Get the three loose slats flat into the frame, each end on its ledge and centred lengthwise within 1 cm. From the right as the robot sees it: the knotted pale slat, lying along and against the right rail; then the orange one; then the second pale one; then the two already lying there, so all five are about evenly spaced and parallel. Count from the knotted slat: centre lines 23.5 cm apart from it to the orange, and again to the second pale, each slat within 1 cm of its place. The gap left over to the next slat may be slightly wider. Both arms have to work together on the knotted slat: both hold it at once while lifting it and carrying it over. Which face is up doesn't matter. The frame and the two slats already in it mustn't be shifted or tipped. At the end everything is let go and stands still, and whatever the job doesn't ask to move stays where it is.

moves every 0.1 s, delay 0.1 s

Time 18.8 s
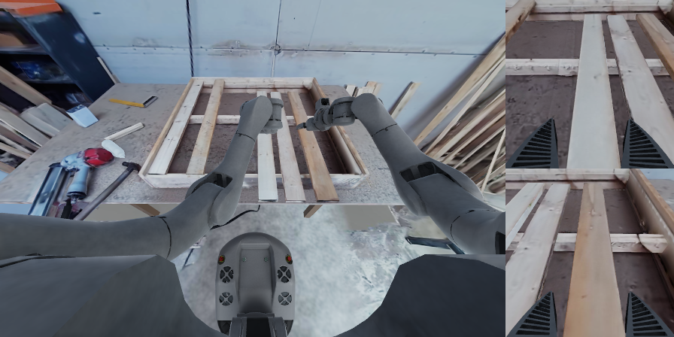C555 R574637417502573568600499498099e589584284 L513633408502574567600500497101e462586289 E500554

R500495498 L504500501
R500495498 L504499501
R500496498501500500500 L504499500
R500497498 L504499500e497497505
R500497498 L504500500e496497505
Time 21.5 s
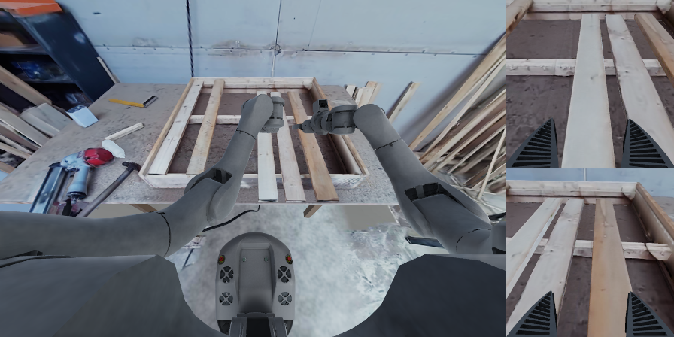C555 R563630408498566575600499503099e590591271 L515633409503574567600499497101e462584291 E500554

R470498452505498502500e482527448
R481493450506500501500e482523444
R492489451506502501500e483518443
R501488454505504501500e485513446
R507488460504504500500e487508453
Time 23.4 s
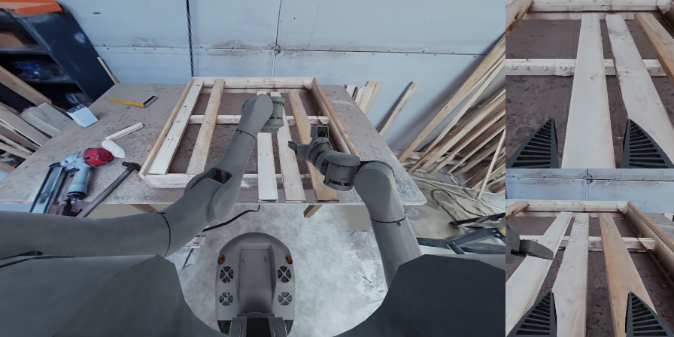C555 R550625372503554584600498498099e571605230 L515633409503574567600499497101e462584291 E500554

R445524468496500500500e454499471
R443514467497500501500e452495469
R445504468e453491471
R451496472e457489475
R460490477499501502500e463488480
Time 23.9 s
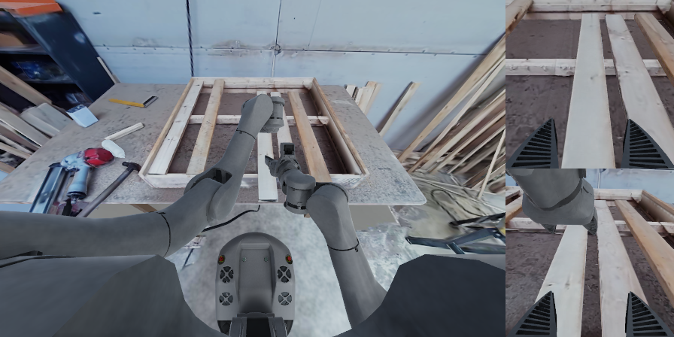C555 R523632358503558582600497498099e549603217 L515633409503574567600499497101e462584291 E500554

R471489483e472489485
R484493490e483493491
R493498495e493497496
R497500497
R498501498
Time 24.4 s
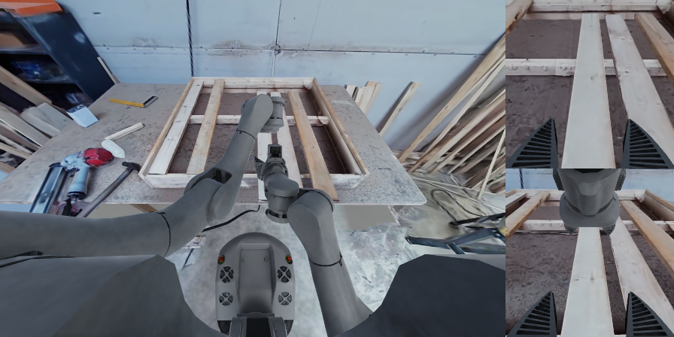C555 R513628352503558581600499497099e539600212 L515633409503574567600499497101e462584291 E500554

R498501498
R498501498
R498501499
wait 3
R499506501 L500504501
R500512502499501500500 L500508502
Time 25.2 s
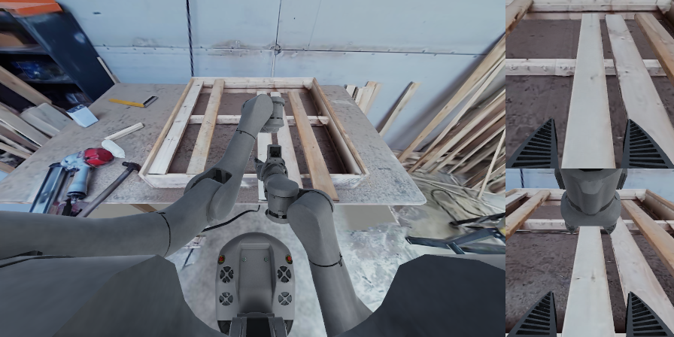C555 R513629352503558581600499497099e539599212 L515634409503574567600499497101e462584291 E500554

R501514502498501500500 L499509503
R503514503 L498509504
R502513504e496498498 L498509504
R501514504499500501500e495498499 L498509504
R501510501 L497505503
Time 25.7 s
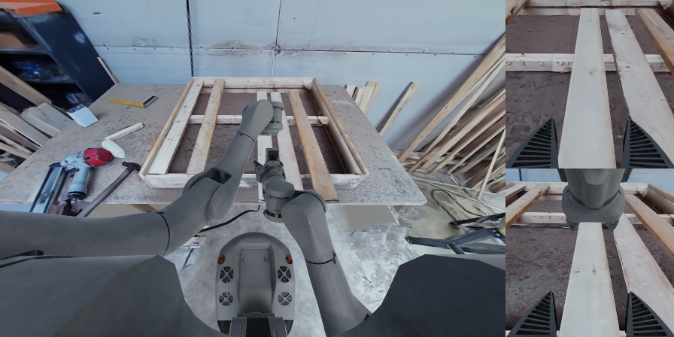C555 R513636353503560580600499497099e538599211 L515639410503575566600499497101e461584292 E500554

R502509502 L497507504
R501512503 L498511505
R501515504 L497513505
R501512503 L497510505
R501508502 L498507504
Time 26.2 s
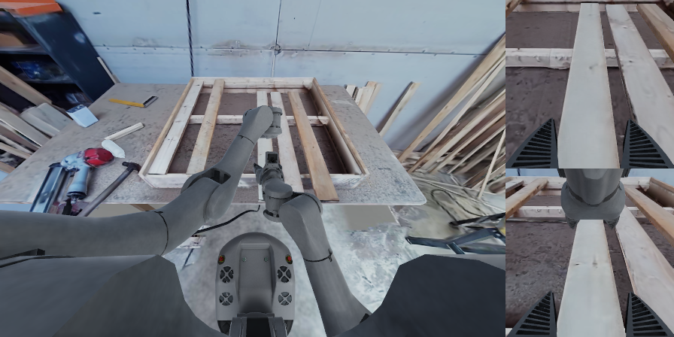C555 R513642354503561579600499497099e539599211 L515644411503575566600498497101e460584292 E500554

R501506502 L498505504
R502503502500500500473 L498501503501500501471
R502500501500500500473 L498498502501500501471
R500499501500500501485 L501497501500500500486e496498504
R500498501500500501485 L500497501500500500486e495497504
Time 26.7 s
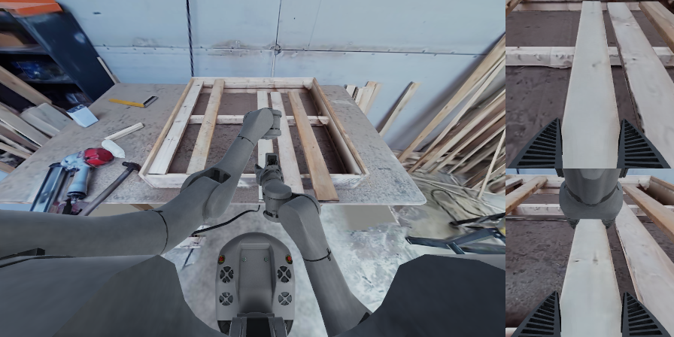C555 R513643355503561579600499497087e539600211 L514646412502575566600500497086e459583293 E500554

R500497501500500501486 L500496501501500500487
R500496501 L500495501
R501493501 L501490502
R501489501502501500490 L501485502502500499490
R501487502 L502480502503500499490
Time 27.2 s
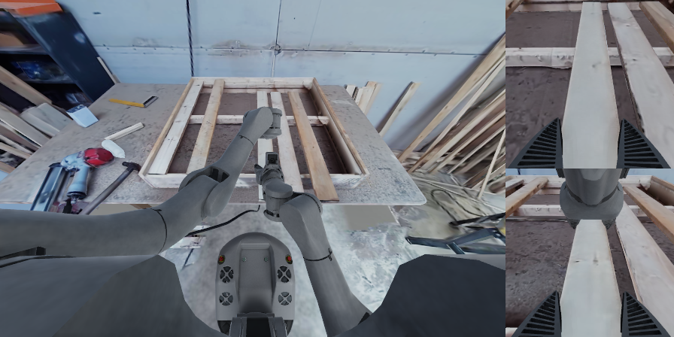C555 R513642355502561579600499497086e539599212 L514644412502575567600500497085e458583294 E500554

R501488501502500500490 L501481501503500499489
R501488500502500500490 L501483501502500499489
R502489500 L501484501502500500490
R502494500 L502490500
R502498500 L503494501
